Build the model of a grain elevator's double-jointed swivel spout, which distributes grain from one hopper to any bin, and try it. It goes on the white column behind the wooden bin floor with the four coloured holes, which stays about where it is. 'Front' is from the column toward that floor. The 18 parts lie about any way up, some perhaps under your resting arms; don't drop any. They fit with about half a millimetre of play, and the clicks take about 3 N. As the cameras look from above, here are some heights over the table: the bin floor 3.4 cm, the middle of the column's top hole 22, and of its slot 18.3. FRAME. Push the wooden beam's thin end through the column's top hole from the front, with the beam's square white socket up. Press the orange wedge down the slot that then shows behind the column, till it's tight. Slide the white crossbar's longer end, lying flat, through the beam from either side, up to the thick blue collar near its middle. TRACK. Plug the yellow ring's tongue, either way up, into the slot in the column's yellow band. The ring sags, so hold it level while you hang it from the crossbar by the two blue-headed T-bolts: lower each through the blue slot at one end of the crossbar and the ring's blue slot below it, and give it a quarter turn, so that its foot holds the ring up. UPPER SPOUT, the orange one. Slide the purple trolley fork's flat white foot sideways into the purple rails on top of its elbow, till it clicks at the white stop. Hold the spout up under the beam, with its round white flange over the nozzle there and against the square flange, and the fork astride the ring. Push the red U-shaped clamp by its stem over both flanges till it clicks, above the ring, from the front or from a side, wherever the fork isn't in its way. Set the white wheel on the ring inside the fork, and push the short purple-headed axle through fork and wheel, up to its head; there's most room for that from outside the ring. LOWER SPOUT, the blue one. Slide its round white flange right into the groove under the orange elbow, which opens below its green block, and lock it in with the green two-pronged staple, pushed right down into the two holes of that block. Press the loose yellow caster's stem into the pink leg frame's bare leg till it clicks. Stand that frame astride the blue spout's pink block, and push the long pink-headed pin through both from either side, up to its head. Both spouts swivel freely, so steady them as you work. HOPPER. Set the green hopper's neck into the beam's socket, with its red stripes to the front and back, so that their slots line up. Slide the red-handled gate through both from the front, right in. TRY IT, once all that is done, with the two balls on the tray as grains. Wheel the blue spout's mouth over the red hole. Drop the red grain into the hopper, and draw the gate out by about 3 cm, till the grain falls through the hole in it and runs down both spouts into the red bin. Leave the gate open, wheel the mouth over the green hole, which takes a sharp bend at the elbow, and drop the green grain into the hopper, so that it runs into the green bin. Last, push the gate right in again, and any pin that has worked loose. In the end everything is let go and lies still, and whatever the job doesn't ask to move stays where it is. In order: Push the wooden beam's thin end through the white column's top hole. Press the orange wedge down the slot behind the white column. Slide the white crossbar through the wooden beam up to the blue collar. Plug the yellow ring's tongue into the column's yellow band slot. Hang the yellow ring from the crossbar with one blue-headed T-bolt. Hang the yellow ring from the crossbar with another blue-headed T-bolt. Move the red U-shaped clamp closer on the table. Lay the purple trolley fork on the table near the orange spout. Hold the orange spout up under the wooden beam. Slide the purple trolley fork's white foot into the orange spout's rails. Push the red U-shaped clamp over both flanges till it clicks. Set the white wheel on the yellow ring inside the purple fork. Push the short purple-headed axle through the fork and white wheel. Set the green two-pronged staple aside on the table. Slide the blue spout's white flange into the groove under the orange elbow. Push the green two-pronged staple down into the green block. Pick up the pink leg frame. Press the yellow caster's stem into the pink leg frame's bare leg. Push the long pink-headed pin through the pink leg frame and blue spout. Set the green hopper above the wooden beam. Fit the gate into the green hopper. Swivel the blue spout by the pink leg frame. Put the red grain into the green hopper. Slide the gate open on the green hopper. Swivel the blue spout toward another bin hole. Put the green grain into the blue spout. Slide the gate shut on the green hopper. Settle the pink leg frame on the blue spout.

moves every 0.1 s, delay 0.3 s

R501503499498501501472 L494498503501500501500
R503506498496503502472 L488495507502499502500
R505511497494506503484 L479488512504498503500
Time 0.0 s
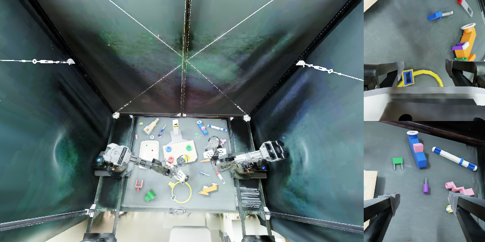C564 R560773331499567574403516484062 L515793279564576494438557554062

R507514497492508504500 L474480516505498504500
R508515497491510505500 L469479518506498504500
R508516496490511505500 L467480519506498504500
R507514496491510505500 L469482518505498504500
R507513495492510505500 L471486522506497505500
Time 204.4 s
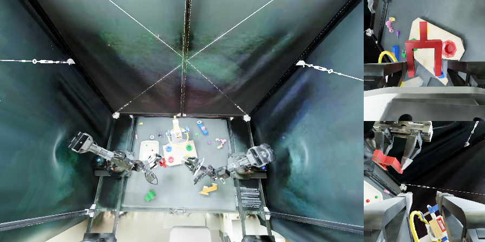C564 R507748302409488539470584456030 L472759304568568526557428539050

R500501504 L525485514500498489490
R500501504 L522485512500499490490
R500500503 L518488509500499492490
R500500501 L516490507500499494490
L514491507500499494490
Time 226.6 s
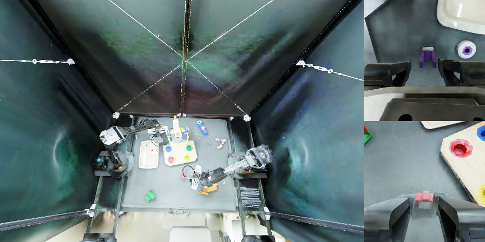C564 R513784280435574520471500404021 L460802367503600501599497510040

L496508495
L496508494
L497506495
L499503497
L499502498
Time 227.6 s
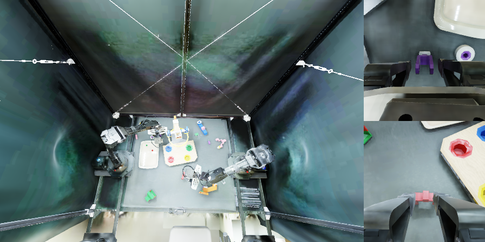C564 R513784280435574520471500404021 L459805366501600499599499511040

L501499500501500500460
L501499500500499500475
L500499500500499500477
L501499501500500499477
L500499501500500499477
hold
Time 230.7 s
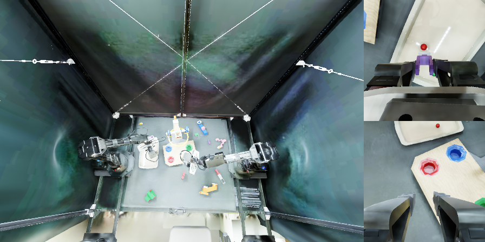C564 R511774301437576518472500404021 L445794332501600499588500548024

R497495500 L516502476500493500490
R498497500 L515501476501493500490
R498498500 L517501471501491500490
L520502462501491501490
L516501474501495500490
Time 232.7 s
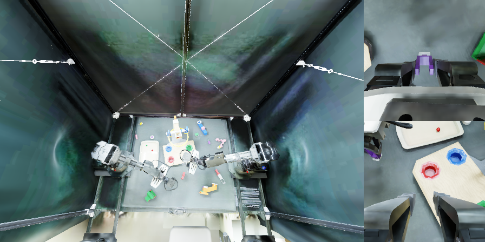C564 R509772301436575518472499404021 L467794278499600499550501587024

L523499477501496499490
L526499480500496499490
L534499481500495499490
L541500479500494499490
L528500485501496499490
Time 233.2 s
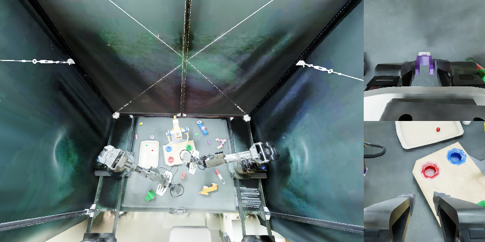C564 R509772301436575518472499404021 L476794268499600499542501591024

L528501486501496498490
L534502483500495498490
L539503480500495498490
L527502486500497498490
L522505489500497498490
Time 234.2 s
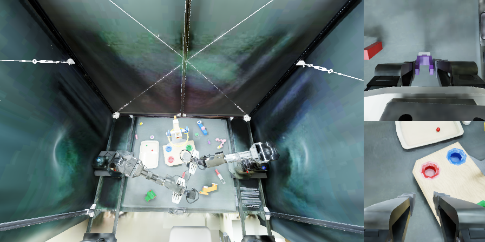C564 R509772301436575518472499404021 L498798257499600499530501595024

L507506496
L506505496
L504504496
L504504496
L503506498
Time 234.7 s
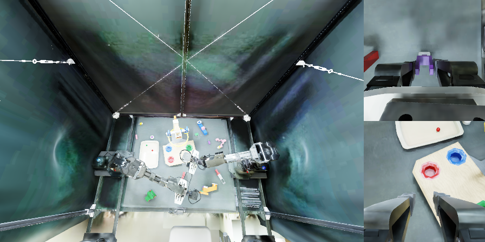C564 R509772301436575518472499404021 L501803255499600499528501596024

L501506497
L501504498
L502502498
L502501498
L501500498
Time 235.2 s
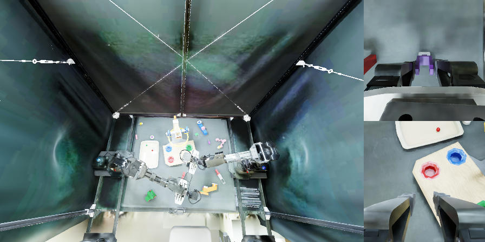C564 R509772301436575518472499404021 L502805255500600499528501596024

L501500498
L501500498
L501500498
L501500498
hold
hold
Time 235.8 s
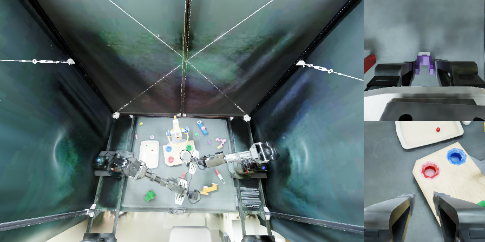C564 R509772301436575518472499404021 L502805255500600499527501596024

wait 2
L501500499500500500514
L501500499500501500514
L501499499500501500512
L501497501
L501498501
L501498502
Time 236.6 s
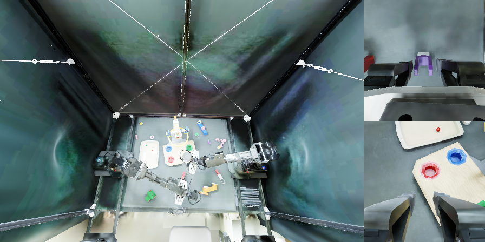C564 R509772301436575518472499404021 L502806254500600499528500596035

L501498501
L501498502
hold
hold
L501498501
hold
hold
hold
hold
L501498501
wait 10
R504502495500498500521 L500493500
R508503490500497499521 L501486499
R515507481500495498512 L497480501
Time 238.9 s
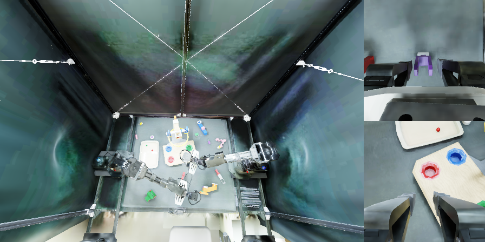C564 R509772301436575518472499404021 L502806254500600500528500596037

R522511473500494497500 L493477503
R528513469500492496500 L483491508
R531515469500492496500 L474508512501501501500
R527514474499493496500 L476516511
R529514477500494496500 L480516509
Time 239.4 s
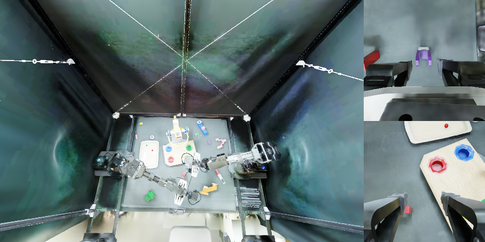C564 R513773294436575514478500402042 L501799255501600499528501596037

R532516476500493495500 L482514508
R534516474500492496500 L483514509
R536518475500492495500 L488510505
R537518478501492495500 L492507503
R538519479501492495500 L495505502
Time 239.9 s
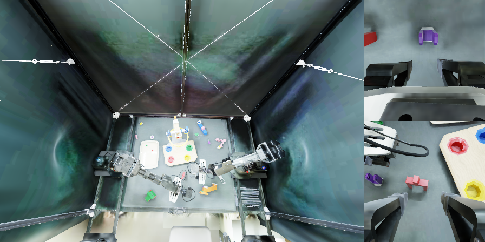C564 R525777283437578507490500401042 L492803259501600499529500596037

R539520482501491495500 L497504501
R541521484501491495500 L497504501
R540520485501491495500 L497504501
R540521487502491495500 L497504501
R537520491502493495500 L498503500
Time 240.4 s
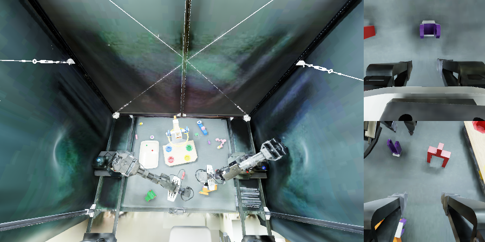C564 R539782273441580499503501400042 L491804260501600499529500596037

R532518494502494495500 L498503500
R527517497502495496500 L499502501
R523516499502496496500 L499503500
R520514499502496496500 L499502500
R517513501502497497500 L499502500
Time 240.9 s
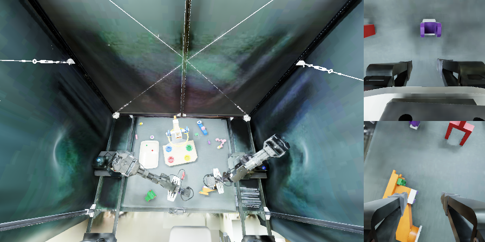C564 R553787268444583493515501401042 L490805260500600500529500596037

R515512502502498497500 L499502500
R514512502502498497500 L499502500
R513511502502498497500
R513512503502499497500
R512511502502499497500
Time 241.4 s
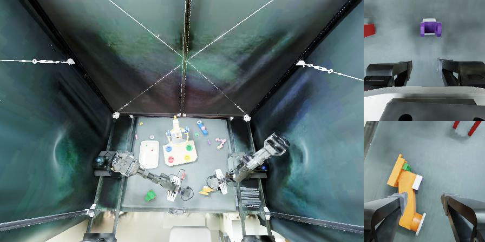C564 R559789267446584490520502402042 L490805260500600500529500596037

R511511503502499497500
R509510503502499497500
R508509504
R507509504
R507510504
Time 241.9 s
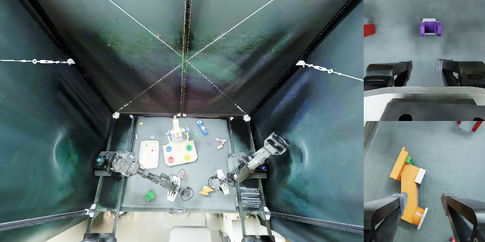C564 R561790266447584490522502402042 L490805260500600500529500596037

R506510504
R506509504
R504507503
R503505502
R502503501
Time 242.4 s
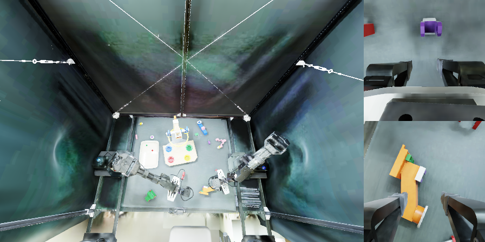C564 R562791267448585490522502402042 L490805260500600500529500596037

R501502500
hold
hold
hold
hold
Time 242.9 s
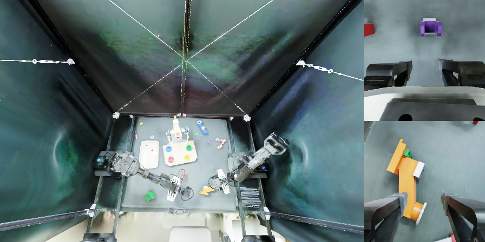C564 R563792267449586491522503403042 L490805260500600500529500596037

R501504497
R503509494500499500500
R504515489
R503517487
R502518485501500501500
R500517487
R500511492
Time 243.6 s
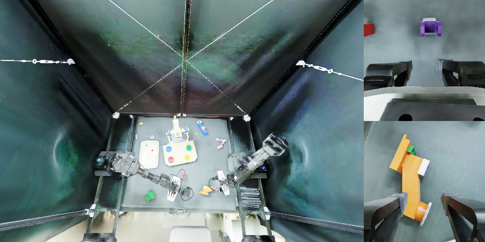C564 R563795265449586490523503403042 L490805260500600500529500596037

R497510495
R494510496500501501500
R495507497
R494505497
R494504498
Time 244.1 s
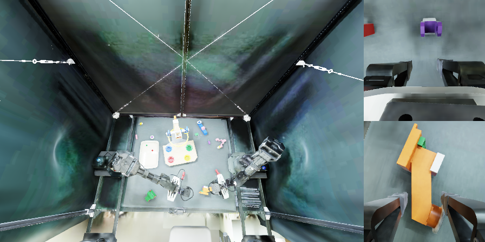C564 R563803260449585492522504402042 L490805260500600500529500596037

R494504498
R493503498
R493503500
R492502500
R492502499
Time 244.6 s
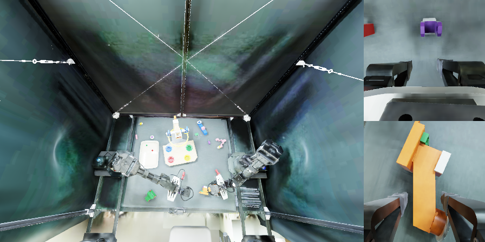C564 R563806259449586492523504403042 L490805260500600500529500596037

R493500499
R494498500
R494496499
R494496500
R494496500
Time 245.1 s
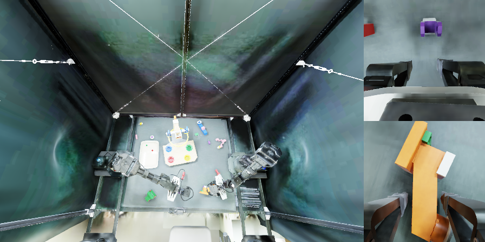C564 R562808259449586492524505403042 L490805260500600500529500596037

R494496499
R496496499
R497498500
R498498500
hold
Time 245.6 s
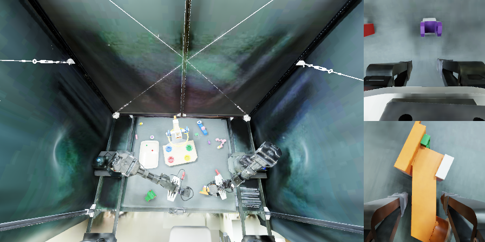C564 R561808259449585492522504403042 L490805260500600500529500596037

hold
hold
R500499499499500500460
R500499499499500500460
R500500500500499500472
R500500500500500500474
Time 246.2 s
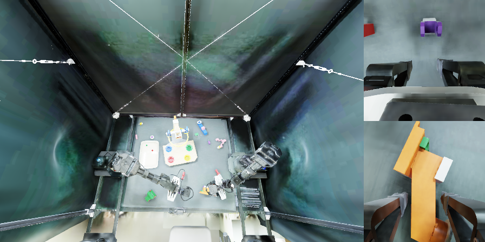C564 R560808259448585492522504402035 L490805260500600500529500596037

R500499500500500500474
R500499500500500500474
hold
hold
hold
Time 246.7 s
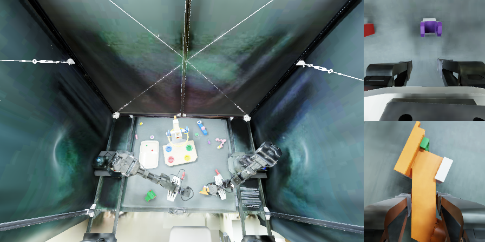C564 R560807259448585491522503402027 L490805260500600500529500596037

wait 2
R499496500 L501500500500500501525
R499491500 L500500500500500501525
R498483500500500501490 L501499500500500500514
R498476500 L502498499
R490471500498499506490 L502498499
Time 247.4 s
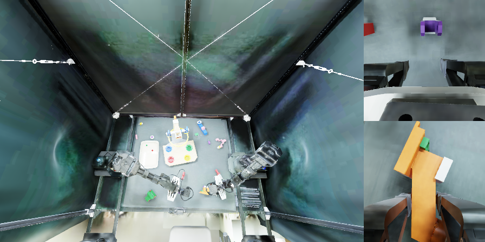C564 R560807259449585492522504403027 L489805260499600500529500596053

R482468499497496510490 L502498499
R483475499498496509490
R480475498499494511490
R476472497499491514490
R480477497499492511490
